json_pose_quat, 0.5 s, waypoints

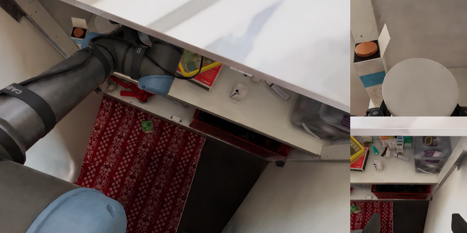R 374 -281 960, 52 1 -85, 1 -100 0, 88. L 663 347 632, 5 83 -56, 100 -7 -1, 66. Camera 385 14 1253, 16 7 -98, 39 -92 0
{"right": {"position": [0.374, -0.281, 0.960], "rotation": [0.002, -0.962, -0.006, -0.272], "gripper": 0.088}, "left": {"position": [0.663, 0.347, 0.632], "rotation": [0.322, -0.646, -0.602, -0.341], "gripper": 0.066}}

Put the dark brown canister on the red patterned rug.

{"left": {"position": [0.534, 0.272, 0.628], "rotation": [0.281, -0.705, -0.533, -0.373], "gripper": 0.026}}
